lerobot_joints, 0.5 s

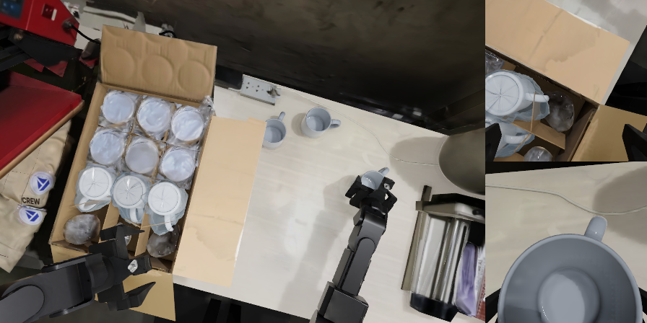R joints -16 11 -7 -75 -8 -1 45, 536 -346 102, 73 -14 -67, -18 -98 1, 84. L joints -7 -147 -4 142 107 -17 -9, 231 189 456, 24 -44 -86, -88 -47 0, 99. Camera 375 20 1127, 13 4 -99, 24 -97 0
{"right_j1.pos": -16.1, "right_j2.pos": 10.9, "right_j3.pos": -7.2, "right_j4.pos": -75.3, "right_j5.pos": -8.1, "right_j6.pos": -0.7, "right_j7.pos": 45.0, "right_grip.pos": 84, "left_j1.pos": -6.6, "left_j2.pos": -147.0, "left_j3.pos": -4.1, "left_j4.pos": 141.8, "left_j5.pos": 106.7, "left_j6.pos": -16.7, "left_j7.pos": -8.6, "left_grip.pos": 99}

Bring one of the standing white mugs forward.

{"right_j1.pos": -6.1, "right_j2.pos": 12.0, "right_j3.pos": -10.2, "right_j4.pos": -87.3, "right_j5.pos": -10.7, "right_j6.pos": 0.2, "right_j7.pos": 46.3, "right_grip.pos": 68, "left_j1.pos": -6.6, "left_j2.pos": -147.0, "left_j3.pos": -4.1, "left_j4.pos": 141.8, "left_j5.pos": 106.7, "left_j6.pos": -16.7, "left_j7.pos": -8.6, "left_grip.pos": 99}
